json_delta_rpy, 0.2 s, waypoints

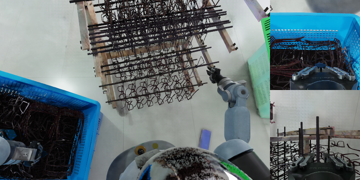R 435 -571 493, 79 -19 -59, -58 8 -81, 25. L 271 415 589, -3 -6 -100, -90 44 0, 0. Camera 122 37 1389, 35 -13 -93, -35 -94 0

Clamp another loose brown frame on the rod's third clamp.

{"right": {"position": {"x": 0.6, "y": -0.4, "z": 0.3}, "rotation": {"roll": 0.0, "pitch": 0.1, "yaw": -0.5}, "grip": 0.25}, "left": {"position": {"x": -11.4, "y": 4.2, "z": -6.2}, "rotation": {"roll": -0.3, "pitch": 0.1, "yaw": 0.7}, "grip": 0.13}}
